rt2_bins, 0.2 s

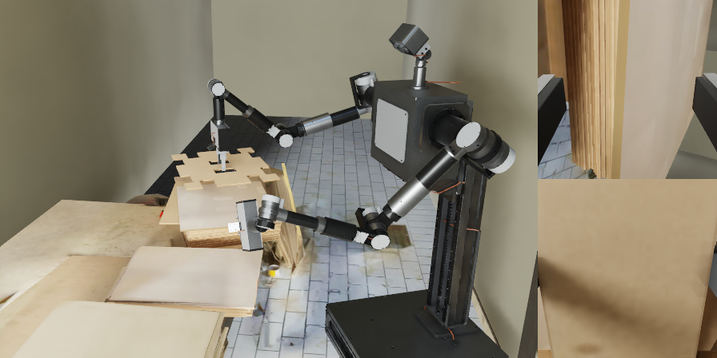R 688 -321 237, -2 0 -100, 4 -100 0, 59. L 696 57 152, 8 -91 -41, 4 -41 91, 44. Base. Camera 1006 1674 913, -23 -91 -34, -97 24 0

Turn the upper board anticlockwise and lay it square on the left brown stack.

0 127 115 129 128 128 128 130 130 126 129 125 126 128 119 128 128 128
